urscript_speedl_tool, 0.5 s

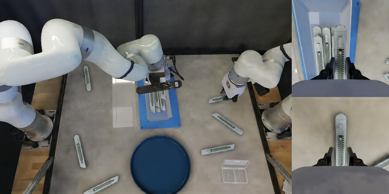R 369 937 457, 0 100 0, 23 0 -97, 27. L 64 874 486, 20 98 2, 97 -20 9, 22. Camera 978, -1 90 43, 100 1 0

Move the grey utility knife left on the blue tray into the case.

speedl(in_tool([0.000, 0.000, 0.000, 0.00, 0.00, 0.00]), a=5) # right
rq_move(181) # right
speedl(in_tool([0.000, -0.009, 0.043, 0.00, 0.00, 0.00]), a=5) # left
rq_move(255) # left
